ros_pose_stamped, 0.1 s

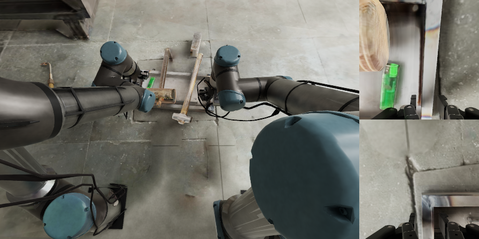R 455 -141 23, 0 0 -100, 7 100 0, 39. L 587 217 26, 34 -2 -94, 6 100 0, 36. Camera 74 -6 754, 37 2 -93, 2 -100 -2
right_pose: {position: {x: 0.4555, y: -0.1413, z: 0.0230}, orientation: {x: 0.033, y: 0.999, z: 0.000, w: 0.001}}
right_gripper: {position: 0.0392}
left_pose: {position: {x: 0.5867, y: 0.2172, z: 0.0258}, orientation: {x: 0.031, y: 0.984, z: -0.007, w: 0.173}}
left_gripper: {position: 0.0355}

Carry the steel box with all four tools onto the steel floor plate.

right_pose: {position: {x: 0.4553, y: -0.1413, z: 0.0333}, orientation: {x: 0.033, y: 0.999, z: 0.001, w: 0.000}}
right_gripper: {position: 0.0408}
left_pose: {position: {x: 0.5861, y: 0.2171, z: 0.0364}, orientation: {x: 0.032, y: 0.984, z: -0.007, w: 0.172}}
left_gripper: {position: 0.0416}
